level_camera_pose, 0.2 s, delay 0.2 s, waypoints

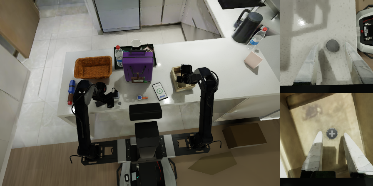R 316 1035 648, 11 84 54, 99 -5 -13, 34. L -182 1045 461, 65 76 8, 11 1 -99, 44. Camera 1065, -2 89 46, 100 2 0
R579759412511584554599495487034 L454761365565576508511501401044

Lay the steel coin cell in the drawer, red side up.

R578746411511584554599494488035 L456763365565576508511501401044
